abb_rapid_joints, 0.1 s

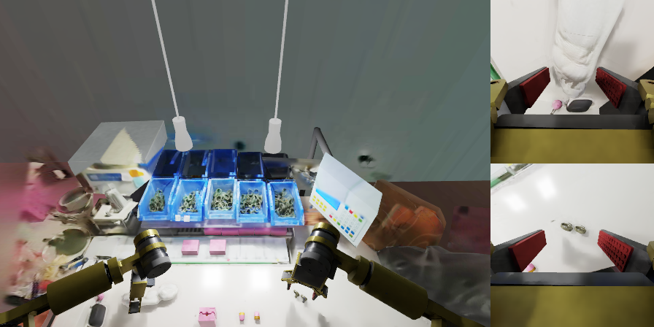R joints -77 91 -149 90 11 -97 -98, 368 -185 63, 0 1 -100, -37 -93 -1, 76. L joints -104 -81 148 -81 -9 102 20, 360 387 25, -9 36 -93, -96 -26 -1, 69. Torso joints 393. Base. Camera 59 2 905, 75 0 -66, 0 -100 0
T_ROB_R: MoveAbsJ [-76.7,91.4,-149.1,89.8,11.1,-97.1,-98.3], vmax, fine, tool0;
T_ROB_R: g_MoveTo 75.6;
T_ROB_L: MoveAbsJ [-104.5,-81.5,148.4,-81.2,-9.3,102.3,20.1], vmax, fine, tool0;
T_ROB_L: g_MoveTo 68.5;
Set_torso [392.6];
Set_base [0.0,0.0,0.0];

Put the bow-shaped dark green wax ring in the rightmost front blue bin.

T_ROB_R: MoveAbsJ [-77.4,91.4,-149.4,88.2,10.6,-95.1,-99.3], vmax, fine, tool0;
T_ROB_R: g_MoveTo 76.3;
T_ROB_L: MoveAbsJ [-104.5,-80.9,148.1,-84.8,-9.6,105.5,20.1], vmax, fine, tool0;
T_ROB_L: g_MoveTo 68.8;
